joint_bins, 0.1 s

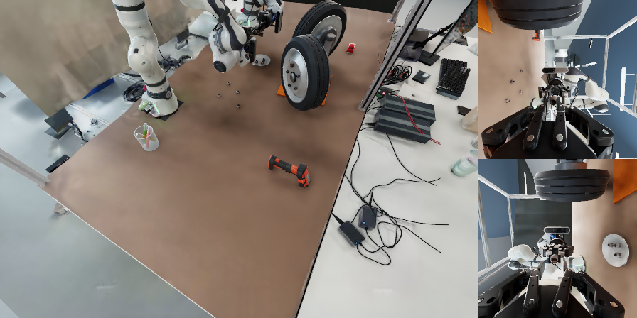R joints 35 5 6 -149 127 107 -70, 281 -16 261, -3 100 0, -1 0 -100, 46. L joints -25 4 -20 -151 -131 109 72, 285 21 261, 3 -100 0, 0 0 100, 21. Camera 853 -1130 863, -29 48 -83, 87 50 -2

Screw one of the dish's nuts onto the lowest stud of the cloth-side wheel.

128 128 128 128 128 128 128 133 128 128 128 128 128 128 128 0
